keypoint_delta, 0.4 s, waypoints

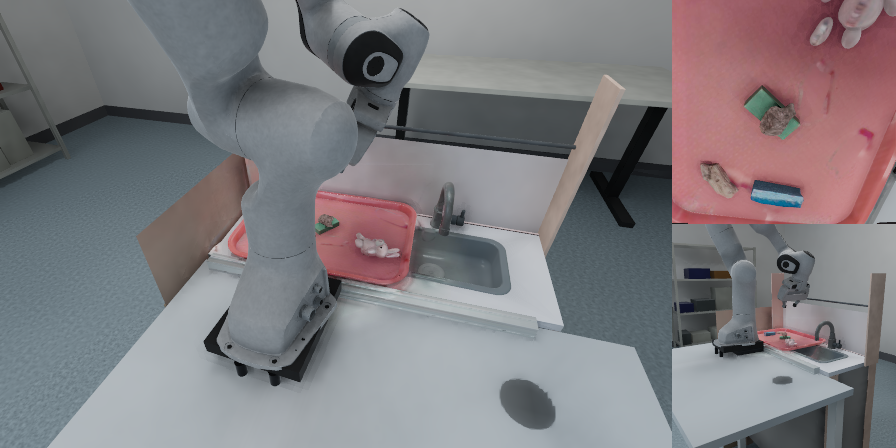R 13 342 692, -42 91 1, -10 -3 -99, 67. Camera 541, 0 60 80, 100 0 0

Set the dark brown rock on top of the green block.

R476423531521515483560513475
